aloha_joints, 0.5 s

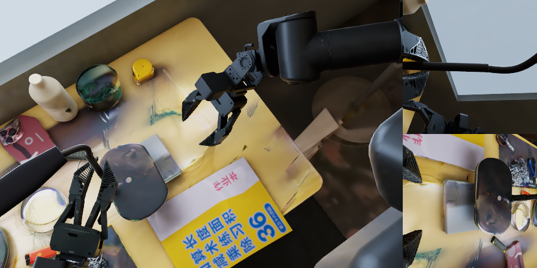R joints -44 -30 74 -88 -20 27 36, 394 55 68, 1 66 -75, 100 -1 0, 71. L joints 30 29 15 -103 30 -18 -50, 382 261 261, 71 -71 -2, -71 -70 -7, 15. Camera 137 202 954, 26 -18 -95, -56 -83 0
[0.526, 0.514, 0.270, -1.799, 0.523, -0.320, -0.876, 0.16, -0.768, -0.515, 1.296, -1.538, -0.357, 0.471, 0.624, 0.75]

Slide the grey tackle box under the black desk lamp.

[0.434, 0.468, 0.175, -1.747, 0.444, -0.318, -0.839, 0.00, -0.770, -0.516, 1.300, -1.538, -0.363, 0.469, 0.621, 0.76]
